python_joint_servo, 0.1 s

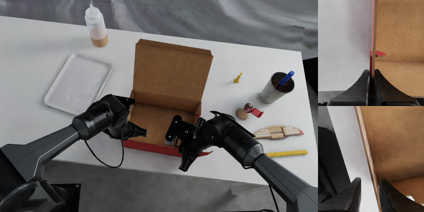R joints 32 90 -56 13 54 -39, 201 -67 125, 1 25 -97, 96 -26 -5, 21. L joints -38 90 -58 -1 62 -34, 223 131 94, 4 0 -100, -2 -100 0, 5. Camera -2 14 851, 42 2 -91, 14 -99 5
right.servo_j([0.554, 1.566, -0.983, 0.223, 0.937, -0.682])
right.gripper.move(0.021)
left.servo_j([-0.664, 1.572, -1.009, -0.024, 1.075, -0.599])
left.gripper.move(0.005)

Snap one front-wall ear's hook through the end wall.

right.servo_j([0.534, 1.515, -0.999, 0.179, 0.989, -0.457])
right.gripper.move(0.022)
left.gripper.move(0.000)
